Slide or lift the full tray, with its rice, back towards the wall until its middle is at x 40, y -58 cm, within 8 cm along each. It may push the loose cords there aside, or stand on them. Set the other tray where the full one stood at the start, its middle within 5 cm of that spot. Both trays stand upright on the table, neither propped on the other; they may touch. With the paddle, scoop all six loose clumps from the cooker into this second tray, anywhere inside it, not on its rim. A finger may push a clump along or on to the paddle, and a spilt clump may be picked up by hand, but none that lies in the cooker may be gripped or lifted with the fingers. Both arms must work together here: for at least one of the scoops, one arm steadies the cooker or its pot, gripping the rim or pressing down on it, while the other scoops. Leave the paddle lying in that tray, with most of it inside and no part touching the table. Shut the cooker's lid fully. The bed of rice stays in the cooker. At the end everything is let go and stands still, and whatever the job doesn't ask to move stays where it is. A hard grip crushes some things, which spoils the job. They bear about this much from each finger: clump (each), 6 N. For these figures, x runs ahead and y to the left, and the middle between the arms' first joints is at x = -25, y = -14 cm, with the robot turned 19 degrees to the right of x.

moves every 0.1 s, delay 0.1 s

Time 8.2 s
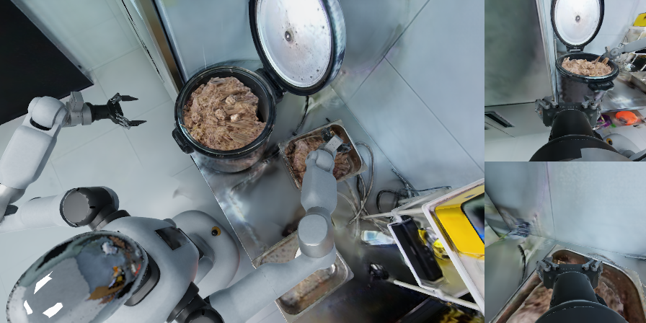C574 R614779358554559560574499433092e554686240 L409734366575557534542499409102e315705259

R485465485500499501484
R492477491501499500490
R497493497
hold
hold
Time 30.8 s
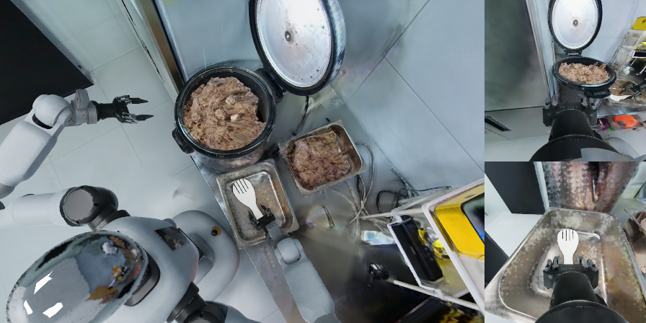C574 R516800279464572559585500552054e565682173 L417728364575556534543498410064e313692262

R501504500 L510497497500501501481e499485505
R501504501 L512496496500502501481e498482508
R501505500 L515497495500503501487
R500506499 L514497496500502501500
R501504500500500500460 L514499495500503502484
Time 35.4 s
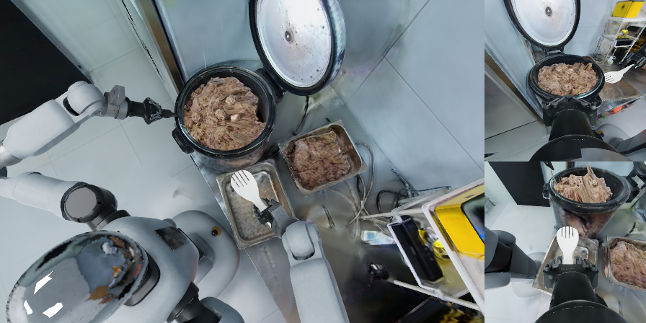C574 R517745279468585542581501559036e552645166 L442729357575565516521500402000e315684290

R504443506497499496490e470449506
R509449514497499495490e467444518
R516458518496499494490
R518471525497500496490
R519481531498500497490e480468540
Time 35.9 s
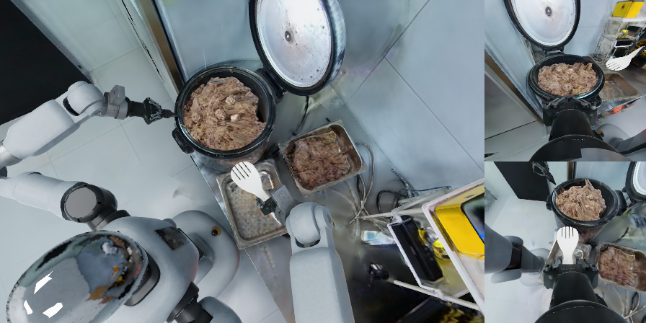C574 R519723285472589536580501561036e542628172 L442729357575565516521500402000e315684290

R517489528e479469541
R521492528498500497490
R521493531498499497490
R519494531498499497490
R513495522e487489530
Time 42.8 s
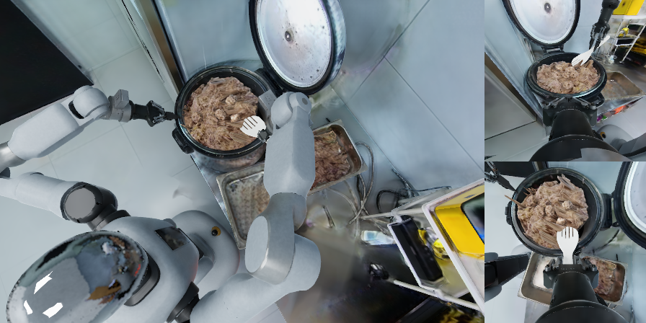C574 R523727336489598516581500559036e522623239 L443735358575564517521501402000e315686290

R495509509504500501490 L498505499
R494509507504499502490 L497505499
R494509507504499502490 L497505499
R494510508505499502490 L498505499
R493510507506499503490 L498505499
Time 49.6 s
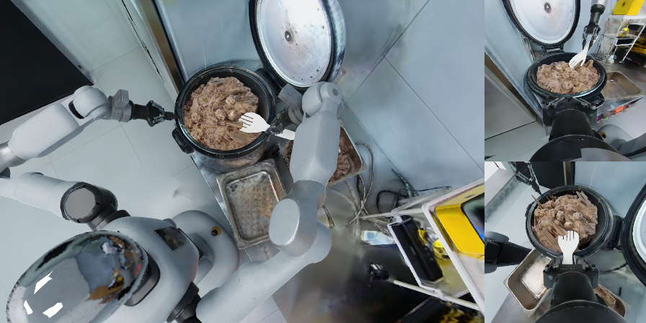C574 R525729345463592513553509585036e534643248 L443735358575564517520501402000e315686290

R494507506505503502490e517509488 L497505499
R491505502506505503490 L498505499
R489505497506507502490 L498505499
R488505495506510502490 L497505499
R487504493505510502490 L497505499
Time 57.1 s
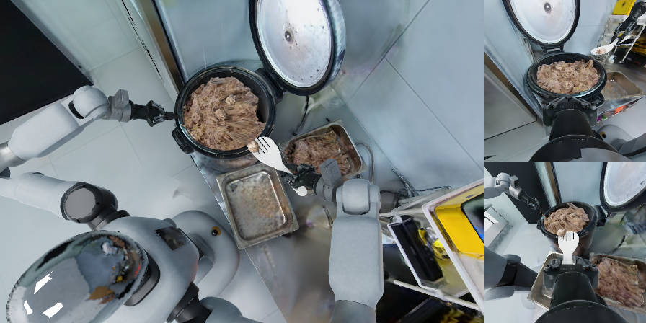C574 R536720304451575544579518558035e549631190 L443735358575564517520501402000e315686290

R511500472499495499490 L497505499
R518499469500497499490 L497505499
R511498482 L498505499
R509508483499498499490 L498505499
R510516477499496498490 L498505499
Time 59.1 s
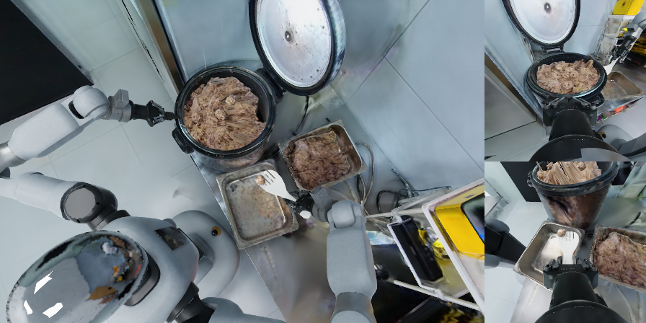C574 R545762287459585532575512565035e556642195 L443735358575564517520501402000e315686290

R492535502495498494490 L497505499
R493535504493498492490 L497505499
R491521503495498495490 L498505499
R492511505494499494490 L498505499
R493509507491499491490 L497505499
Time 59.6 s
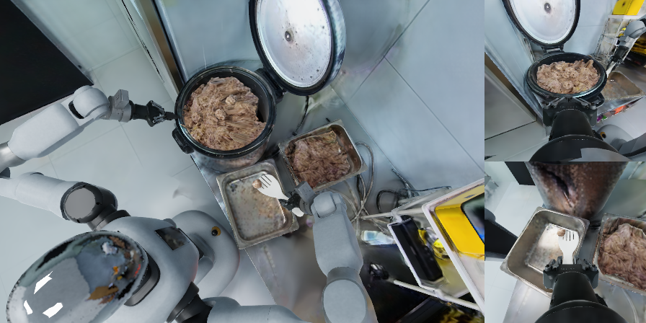C574 R543776288469592523575509565035e555643208 L443735358575564517520501402000e315686290

R488499510489498489490 L497505499
R488491509489498489490 L498505499
R488485511489498490490 L498505499
R489484510488499490490 L497505499
R495489505493499493490e477485524 L498505499
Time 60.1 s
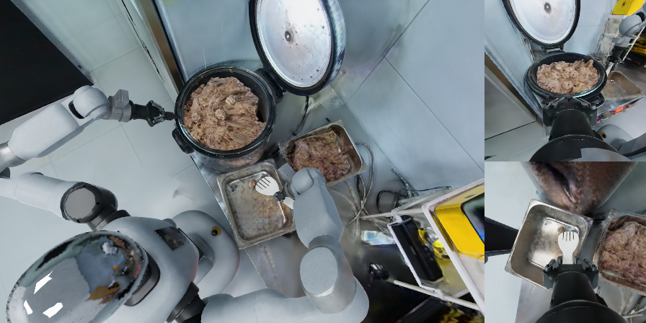C574 R539774291486599502577509564035e546636223 L443735358575564517520501402000e315686290

R498494501498499497490e487490509 L498505499
R502498494 L497505499
R500499494499500499490 L498505499
R499499494 L498505499
R500499494498499499490 L497505499
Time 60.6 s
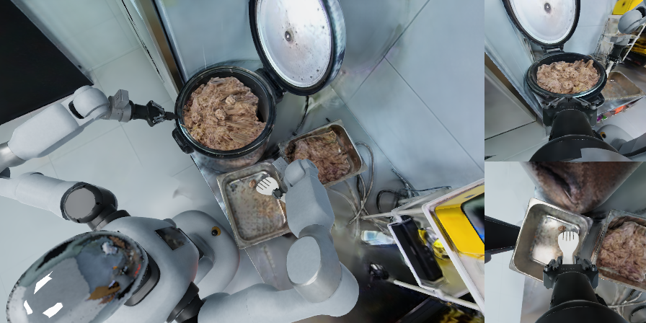C574 R539771291491600498577508564035e541632228 L443735358575564517520501402000e315686290

R500499496 L497505499
L498505499
L498505499
L497505499
L497505499
L498505499
L498505499
L498505499
L497505499
L497505499
L498505499
L498505499
L497505499
L497505499
R506481493506500505490 L498505499
R513461486512501510490 L498505499
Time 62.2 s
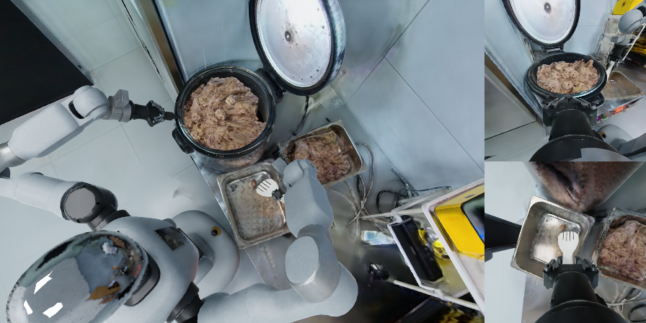C574 R539770289491600498576509565035e540631226 L443735358575564517520501402000e315686290

R517449486514502511490 L497505499
R510448491513501511490 L497505499
R507445496513501510490 L498505499
R507443499513501509490e496493453 L498505499
R508443503512498509490e496496464 L497505499
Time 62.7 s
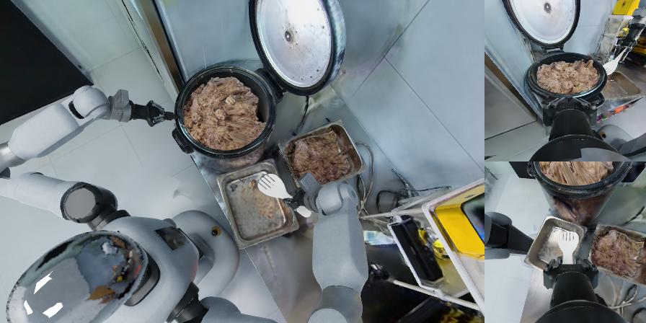C574 R543744284471594519574509566035e544626198 L443735358575564517520501402000e315686290

R510444506511496509490 L498505499
R510450514509495507490 L498505499
R507454520508493506490 L497505499
R495468527506492504490 L497505499
R488482530504494503490 L498505499
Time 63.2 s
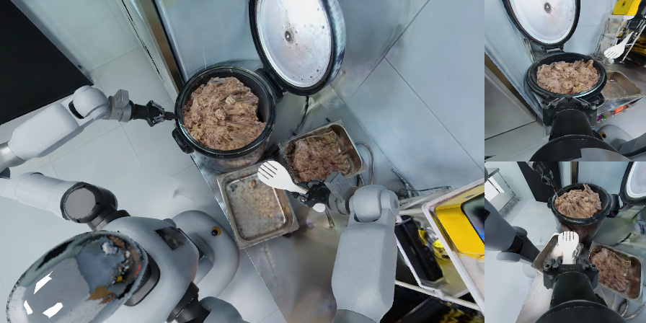C574 R545719289456585529566509575035e544625190 L443735358575564517520501402000e315686290

R486491522502496502490 L498505499
R485498521502497501490 L497505499
R479502525 L497505499
R475504528501497501490 L498505499
R484502516 L498505499
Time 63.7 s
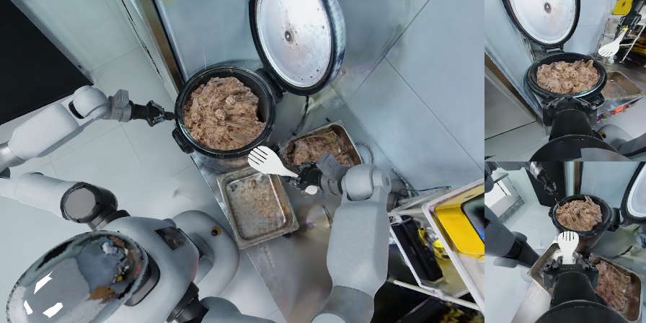C574 R536716301452583529561508579035e544625199 L443735358575564517520501402000e315686290

R485503517500498500490 L497505499
R480502524501498500490 L497505499
R473503528501497500490 L498505499
R484502518 L498505499
R484502518500498501490 L497505499
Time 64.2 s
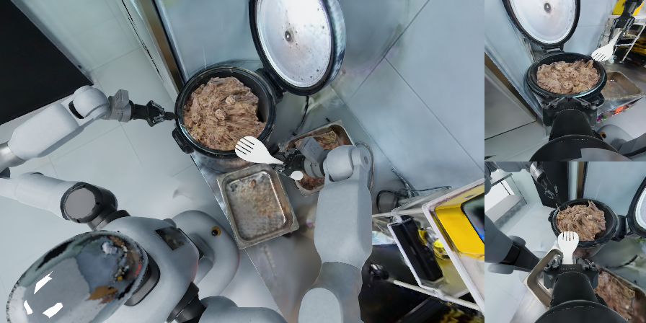C574 R526717311450582527557508582035e542625209 L443735358575564517520501402000e315686290

R480503524 L497505499
R476504526501498501490 L498505499
R484502518 L498505499
R488501515501498500490 L497505499
R488501515 L497505499
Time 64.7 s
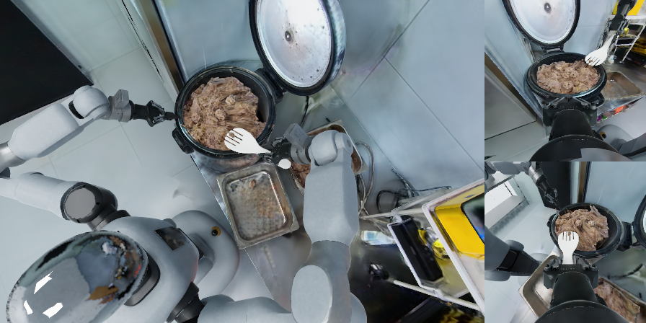C574 R517719320449582526555508583035e541627218 L443735358575564517520501402000e315686290

R487501515 L498505499
R490501512e505509508 L498505499
R492500510501499501490e507510505 L497505499
R493499509 L498505499
R496500507 L498505499
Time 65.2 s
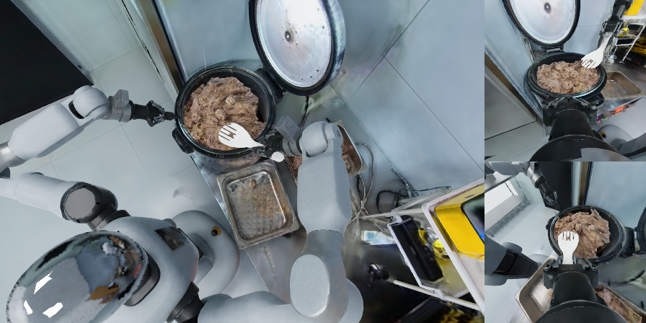C574 R511720326448582525554508584035e541629222 L443735358575564517520501402000e315686290

R496500506 L497505499
R496500506 L498505499
R496499506e507509502 L498505499
R496499506500499500490e508510502 L497505499
R497498506 L498505499
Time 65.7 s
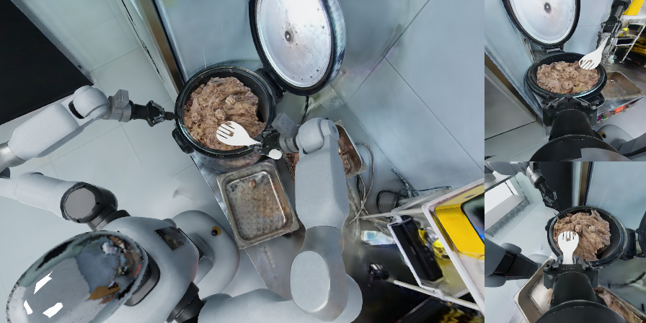C574 R509720328448582525553508584035e541630224 L443735358575564517520501402000e315686290

R499499503 L498505499
L497505499
L497505499
L498505499
L498505499
L497505499
L497505499
L498505499
L498505499
L497505499
L497505499
L498505499
L498505499
R499501501 L502500500
R499503501 L506496500
R499504500 L509492501
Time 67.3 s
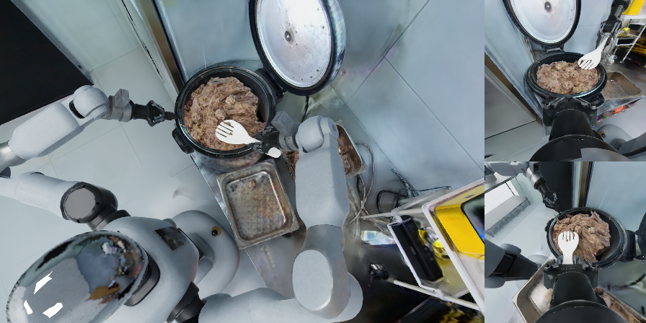C574 R509720329448581525553508585035e543632224 L444735358574565516521500402000e315686292

R499504500 L511488502
R498503499e507507498 L507492502
R498503500e508508498 L508494503
R497502500 L511495504500499499500
R498504500 L514493503
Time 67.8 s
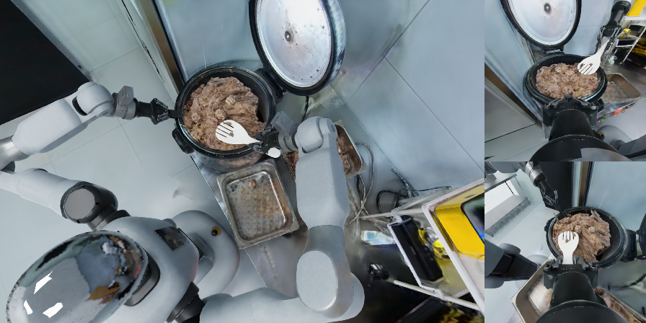C574 R509721329448581525553508585035e544634224 L448731358574565516521500402000e317687296

R499504500 L513494502500499498500
R499503499 L511495502
R499503499 L512497502
R498504499e505506498 L515497502501499499500
R498504499e506507498 L514497503
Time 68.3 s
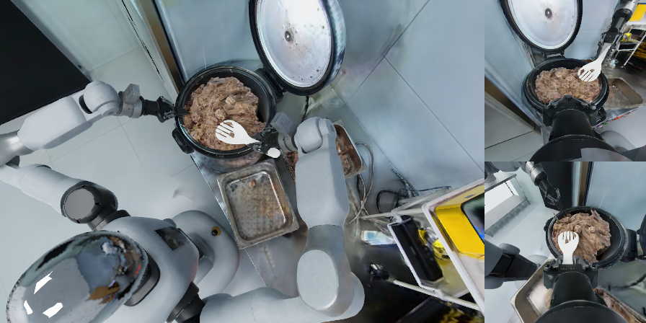C574 R509723329448582525553507585035e545635225 L455729360576563518523500403000e319687302

R497503500 L514498500500500498500
R498503500 L515498501
R499503499 L509500501
R498503499 L509501502500499499500
R498504500 L512502504
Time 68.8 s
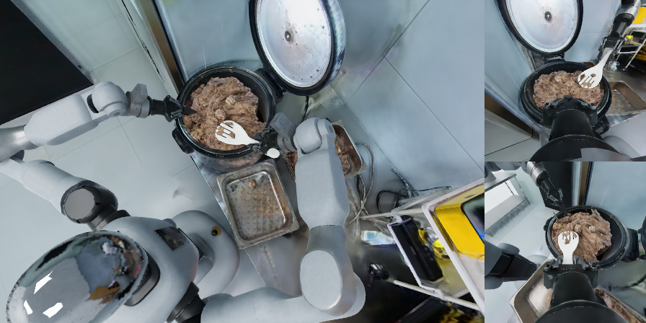C574 R508724330448581525553508585035e547637224 L461729361577561519524500403000e321687307

R498505500e505506499 L515502501500499499500
R498505500e505506498 L512501501
R498504500 L509506499
R498505499 L509510499501500499500
R498505499 L507512498
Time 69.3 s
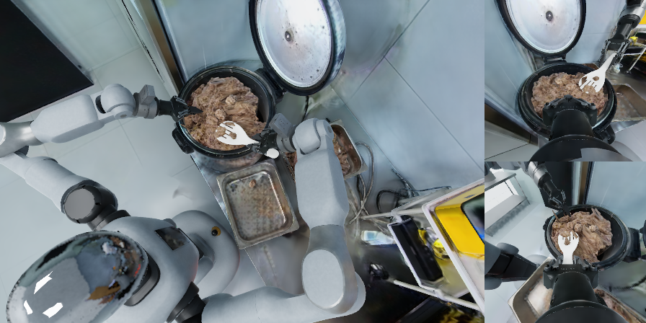C574 R508726330448581525553508585035e548639225 L466731362577560521526501403000e324686312

R498506499 L504513497
R498506500500501500490 L503513498
R498506499 L502511498
R494503501 L504505497
R491501504 L505501496
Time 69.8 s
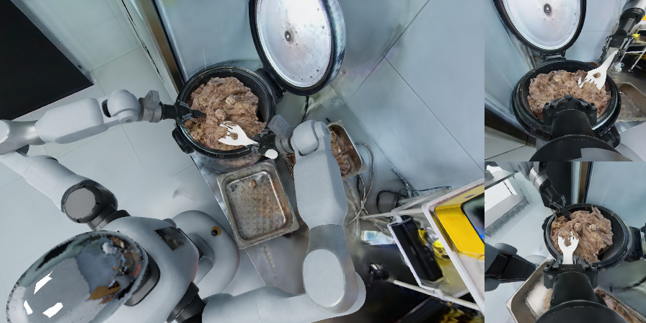C574 R507728330448581526554507584035e548640225 L468736362577560521526501403000e325686313

R488501505e501506506 L506500495e502506503
R489501505e502507506 L505500495e502506503
R489501506 L506499496
R490501506 L506499495
R492501504 L509499494
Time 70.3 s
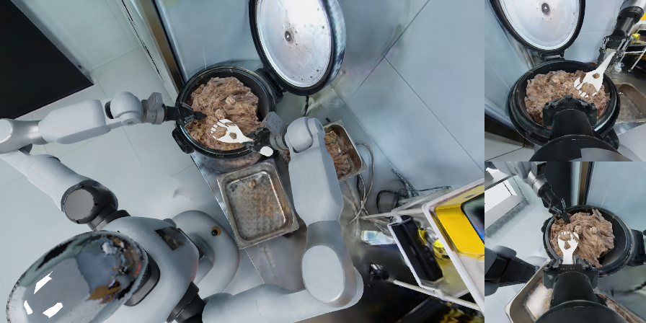C574 R503728333448581526554507584035e548642227 L470737360577560522526501404000e326687315

R496501501 L512499491
R498501500 L513499490
L512499490
L512498490
Re504505499 L512497490
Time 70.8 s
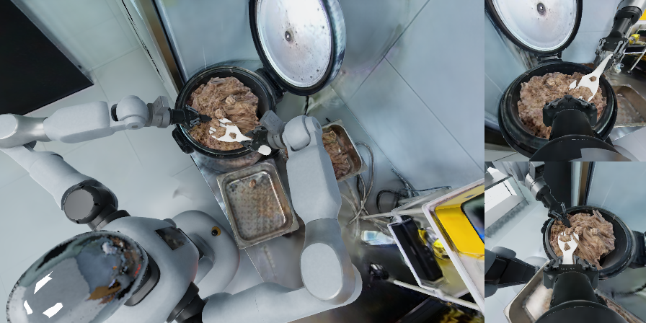C574 R502728334448581526553507584035e548642228 L476736357577560522526501404000e329687320

Re504506499 L512496490
L512496491
L513495491
L513494491
L506490495
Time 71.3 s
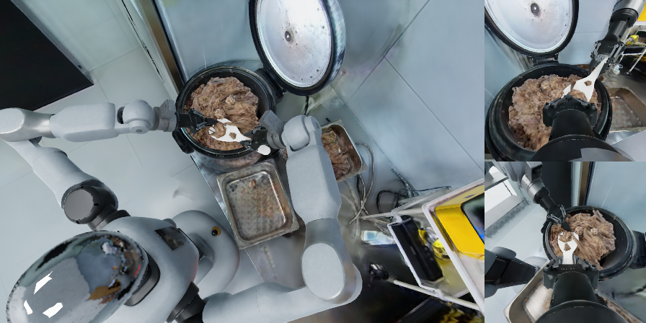C574 R501728334448581526553508584035e549643228 L482735352577560521526500404000e332686325

R500499499 L500486500
R500499499 L498483503
R500499500 L497485504
R503494497501501502490 L497488507
R505490494503502504490 L497491510
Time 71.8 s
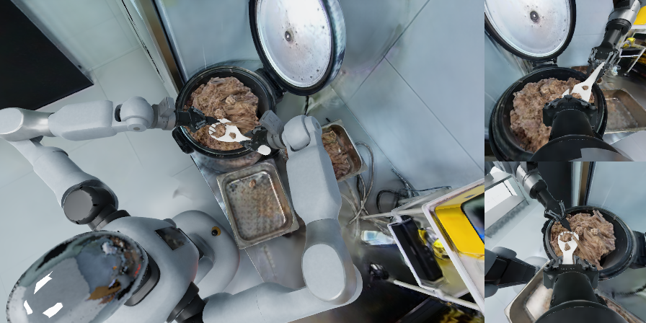C574 R502728334448581526554508584035e549643227 L482729352577560521525501403000e333687325

R506489494503503504490 L498493510
R502490493501507502490 L498494513
R498490492500511501490 L499495515
R497492493501507500490 L500496512
R494495492499508499490 L501497511
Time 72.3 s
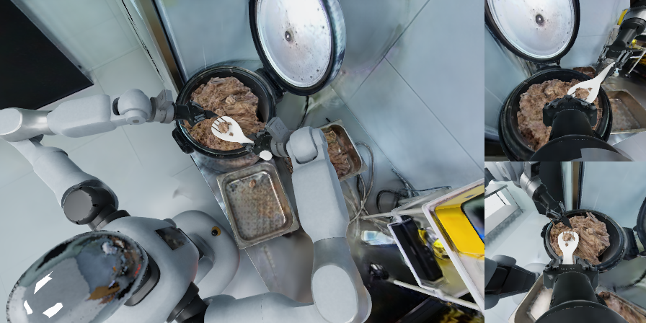C574 R504723330448578534563508577035e552642218 L481727357577560521526500403000e333687325

R493495492498513499490e490478484 L502498513
R491494492498511498490e486473487 L502498514
R495498491497509497490 L502499512
R494498492498509498490 L503499512
R495497492498510498490e482475491 L503500512
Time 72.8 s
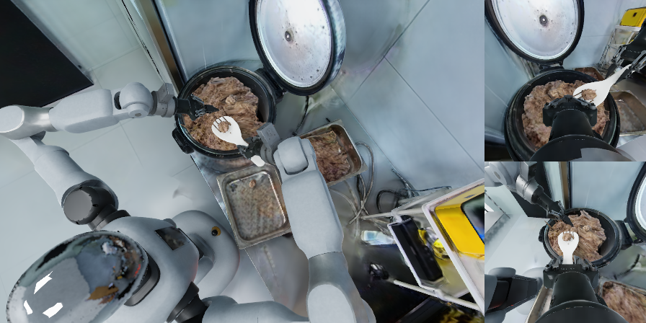C574 R501721327457580541577509563035e548634212 L482726362577560521526501403000e334686327

R495496494499508498490e477470494 L502501510
R498499494499507497490 L501502509
R498500494498507498490 L502501508
R496499494498506498490e477478498 L502501508
R497497496499505499490e472474500 L502501507
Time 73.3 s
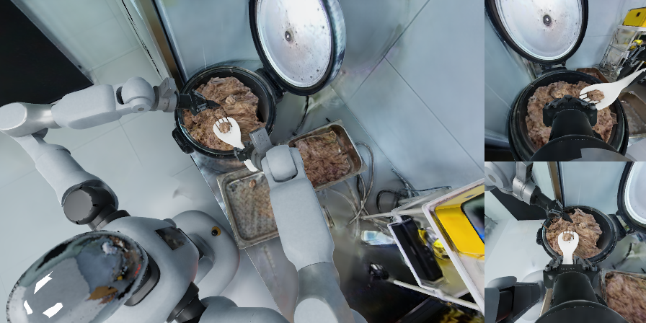C574 R498719325465582545586510549035e541624208 L483727367577560521526501403000e336686329

R500499496499505497490 L501501507
R501500497499505498490 L501501506
R498500496499503499490 L501501505
R499500497499504499490e481485501 L501501504
R498499497499504499490e477483501 L502500504
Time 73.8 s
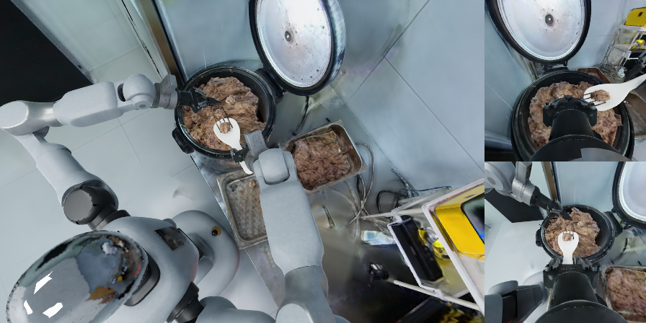C574 R497719323469583546590510542035e533617207 L483727370577560521526501403000e337686330

R500499497499504498490 L502500505
R500499498499505498490 L501501505
R499500497499504498490 L501501505
R498499496499504499490 L501501505
R498499497499504499490e485491499 L502501505
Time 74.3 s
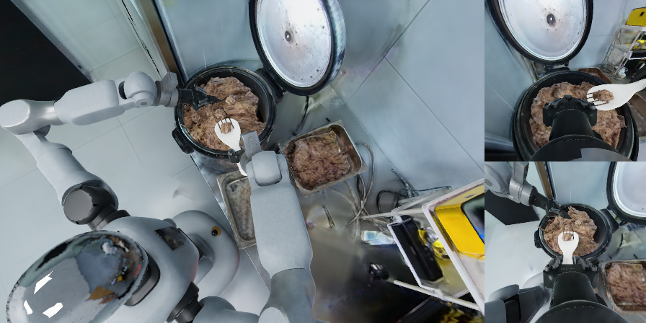C574 R497718322475584547593508535035e526612207 L484727372577560521526501403000e338686330

R498499497499504499490e484490499 L501501505
R499499497499504498490 L501501504
L501500503
hold
hold
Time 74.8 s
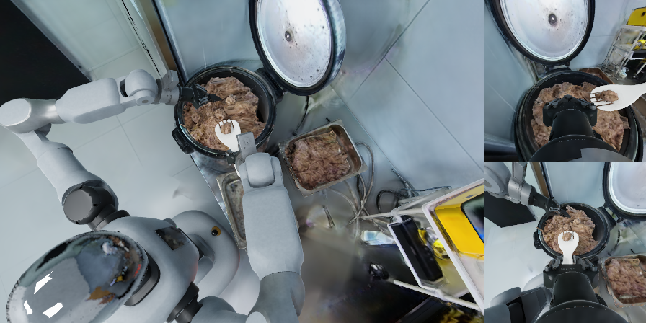C574 R496717321478585547595508530035e522609206 L484727373577560521526501403000e338685331

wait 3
R501506501501500500490 L500505500
R501512502502500501490 L500511499
R502515501 L500512499
R503514501501500501490 L500511498
R503514502503500501490 L500511498
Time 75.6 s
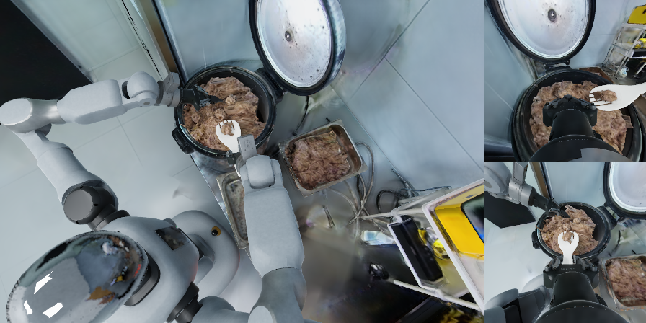C574 R496721322478584549595507530035e524611208 L484731373577560521526501403000e338685331

R502514501e516511502 L500510497
R502514500501500501490e518512502 L500509498
R500513502502500502490 L500509498
R500513501 L500509498
R500508504 L499505496
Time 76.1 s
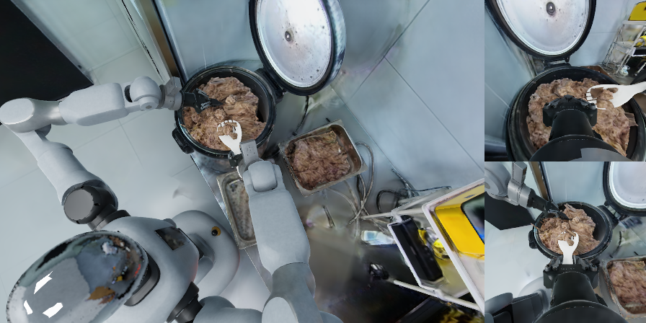C574 R497728323477582552595507531035e529615210 L484736373577560521526501403000e338685331

R498503509e510509506 L499502493
R497501512e511510507 L498501492
R497500512 L497501493
R498500511 L497501493
R497501511 L497500493
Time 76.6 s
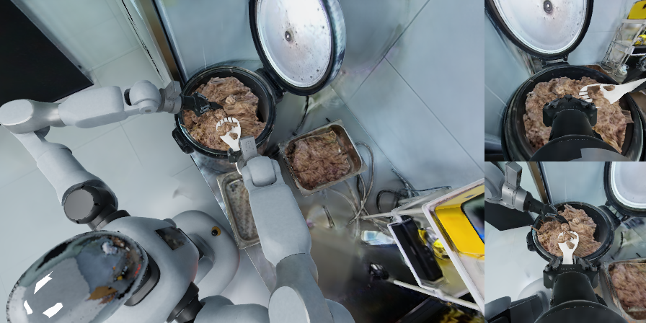C574 R496729327476582552595508530035e533618213 L484737370577560521526501403000e337686330

R498501507 L498501489
R500500503e508507500 L499501486
Re510507498 L500501483
L501501483
R500499502 L502501482
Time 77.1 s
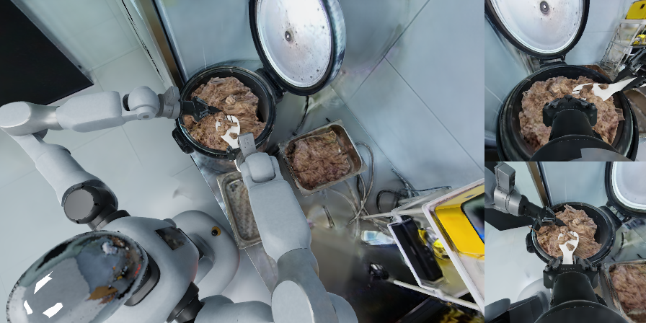C574 R495729329477582552595508530035e534620215 L483736365577560522526501404000e336686329

R500499502 L503501481
R500499502 L504500480
R500499502 L504498479
R500499502 L503499484
R500498502 L502495491
